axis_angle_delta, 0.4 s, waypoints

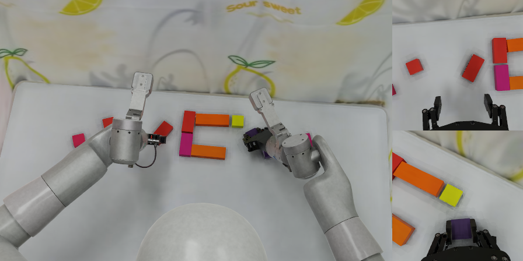R 541 -103 23, 53 34 -78, 54 -84 0, 29. L 484 168 101, 43 -2 -90, -5 -100 0, 69. Camera -61 6 1382, 41 3 -91, 6 -100 0

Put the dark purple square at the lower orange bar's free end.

right position: -1.0 0.6 3.0; rotation: -0.01 0.01 1.00 16.5; gripper: 0.0
left gripper: 7.1
